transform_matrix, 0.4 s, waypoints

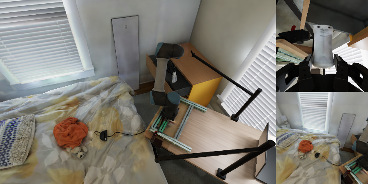R 185 -498 168, -75 23 -61, -26 -96 -4, 45. Camera -177 872 1393, 34 -56 -76, -85 -53 0
matrix: 0.601 -0.264 -0.754 0.185 -0.134 -0.964 0.231 -0.498 -0.788 -0.037 -0.615 0.168; gripper: 0.045

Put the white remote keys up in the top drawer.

matrix: 0.467 -0.422 -0.777 0.125 -0.203 -0.907 0.370 -0.571 -0.861 -0.015 -0.509 0.029; gripper: 0.004
